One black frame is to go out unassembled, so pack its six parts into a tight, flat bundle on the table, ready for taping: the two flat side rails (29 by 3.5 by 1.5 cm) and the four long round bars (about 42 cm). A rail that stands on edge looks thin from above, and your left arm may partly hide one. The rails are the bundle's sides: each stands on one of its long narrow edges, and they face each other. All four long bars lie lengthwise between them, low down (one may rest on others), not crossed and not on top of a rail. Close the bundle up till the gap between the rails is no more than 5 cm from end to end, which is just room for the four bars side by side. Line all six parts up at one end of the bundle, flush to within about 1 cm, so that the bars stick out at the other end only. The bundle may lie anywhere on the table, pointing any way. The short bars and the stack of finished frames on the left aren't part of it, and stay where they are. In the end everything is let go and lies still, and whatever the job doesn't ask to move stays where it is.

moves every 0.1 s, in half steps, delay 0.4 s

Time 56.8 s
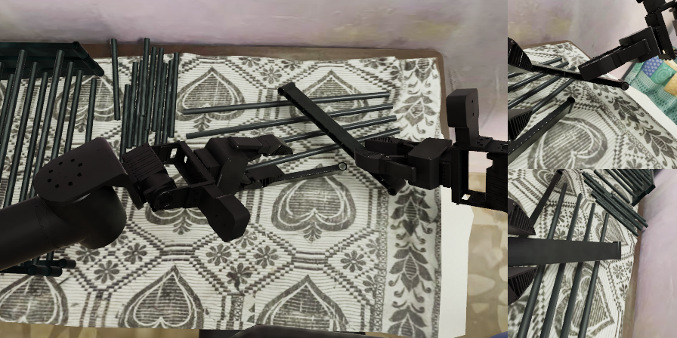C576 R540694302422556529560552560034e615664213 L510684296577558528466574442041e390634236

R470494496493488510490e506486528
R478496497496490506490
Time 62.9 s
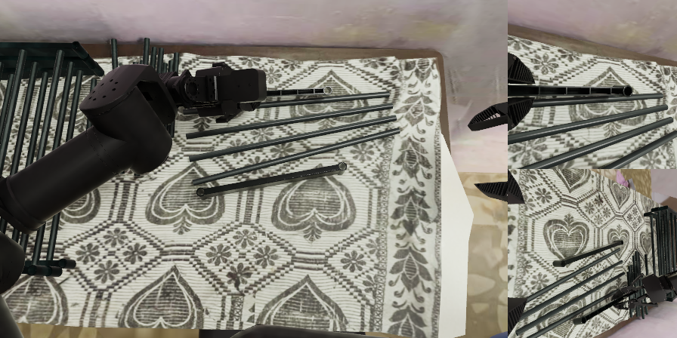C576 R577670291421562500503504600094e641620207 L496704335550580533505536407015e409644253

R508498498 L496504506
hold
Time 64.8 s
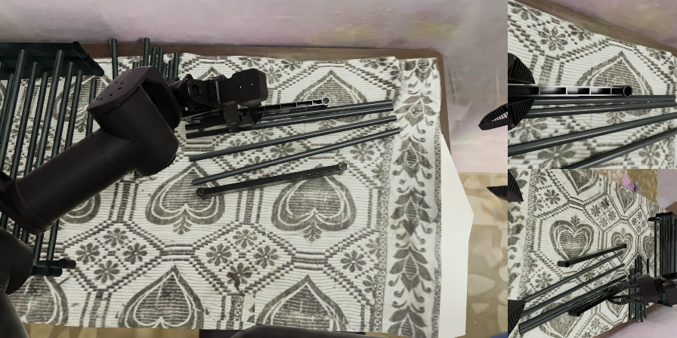C576 R580670291422562500500500600094e641618207 L497710326550584522513518402015e410647252

L504504470490498499490
L506502468490498499490
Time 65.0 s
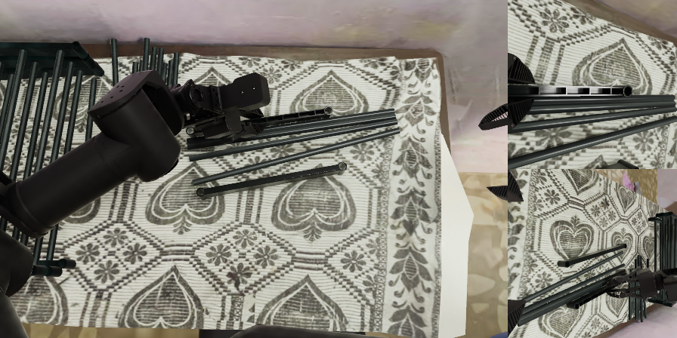C576 R580670291422562500500500600094e641618207 L498710320550585517516510402015e410647251

L508502466490498497490
L508502472
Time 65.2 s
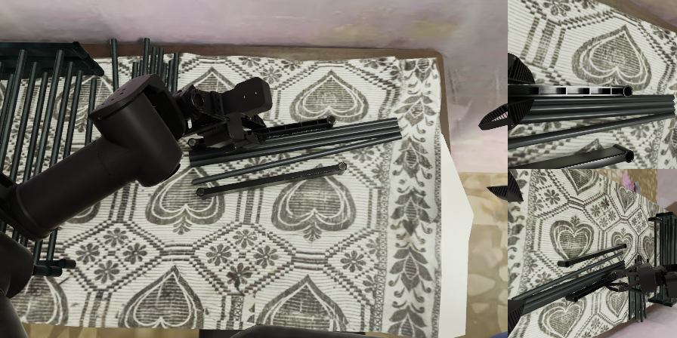C576 R580670291422562500500500600094e641618207 L499710316550585513517506402015e410648251

L505502478
L503502480
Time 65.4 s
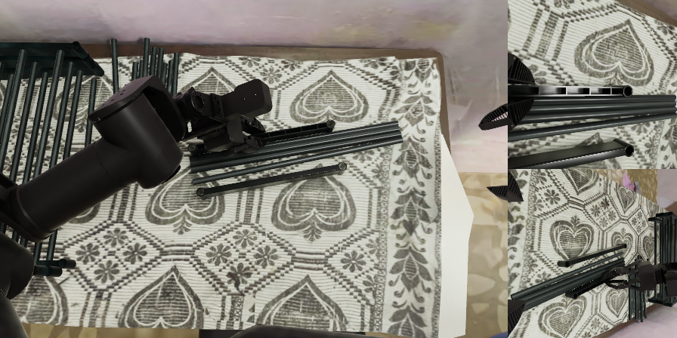C576 R580670291422562500500500600094e641618207 L499710313550586511518502402015e410648251

L499504486
L499504488
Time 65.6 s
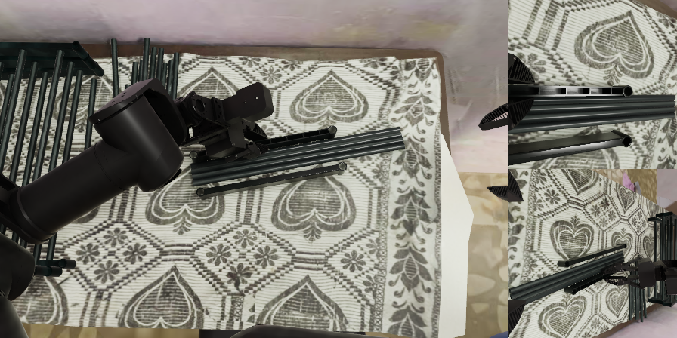C576 R580670291422562500500500600094e641618207 L500710310551586510519500402015e410649250

L499504484
L501504482
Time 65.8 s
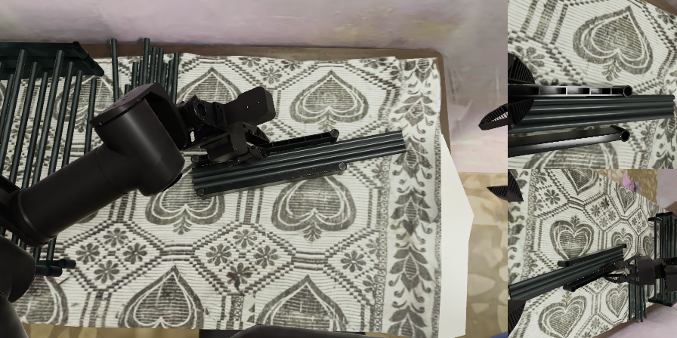C576 R580670291422562500500500600094e641618207 L501710309551585509518500402015e410649249

L501504484
L498504492
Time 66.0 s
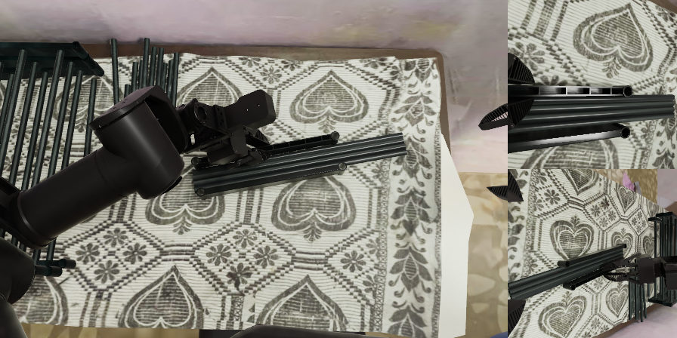C576 R580670291422562500500500600094e641618207 L501710308551585509518500402015e409649249

L498502496
L498502498
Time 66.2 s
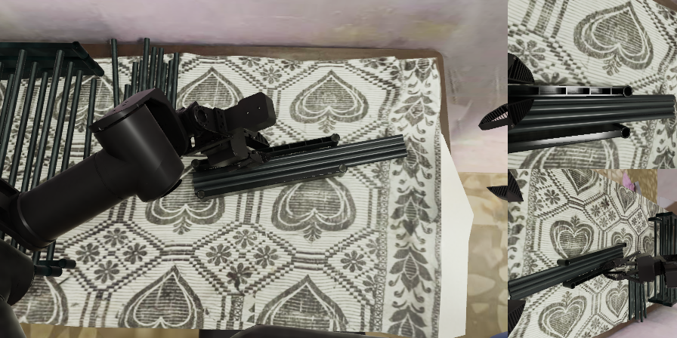C576 R580670291422562500500500600094e641618207 L501710306551585509518500402015e409650248

L498502498
L498502498
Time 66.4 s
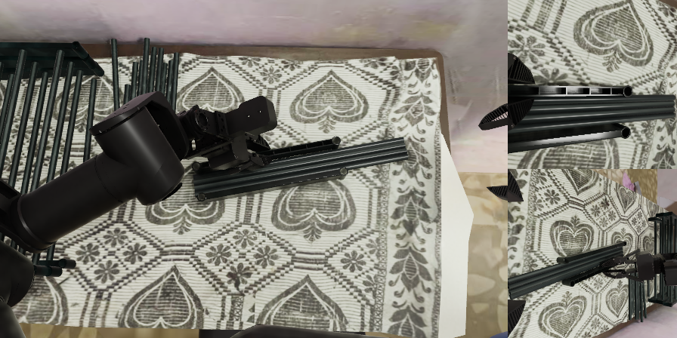C576 R580670291422562500500500600094e641618207 L501710305551585509518500402015e409650248

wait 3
L500502498500500500522
L500502500500500500522
L500500500500500500518
L500500500502500500507
L490480499
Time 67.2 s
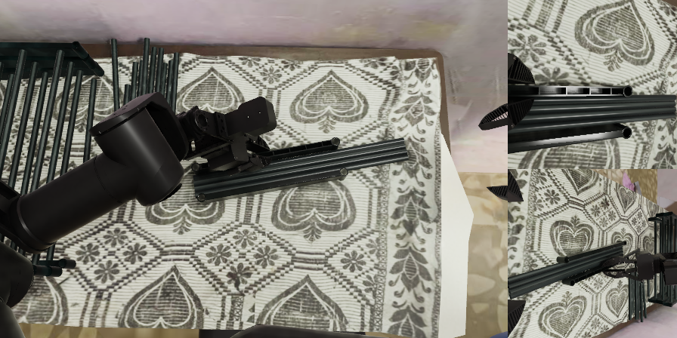C576 R580670291422562500500500600094e641618207 L501710305551586509518500402016e409650248

L480460497
L458432498500504500511
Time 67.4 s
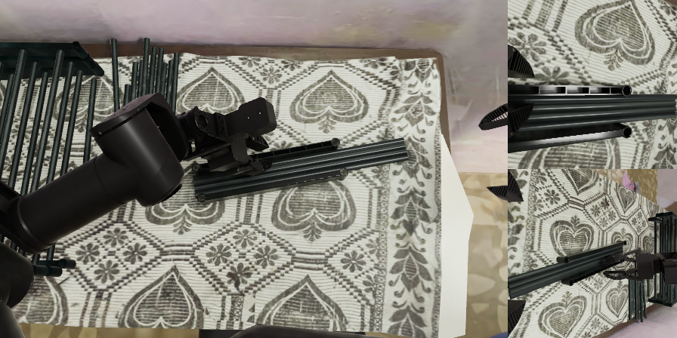C576 R580670291422562500500500600094e641618207 L501710305551586509518499402034e409650248

L444416493502508500511
L432412496504510500528
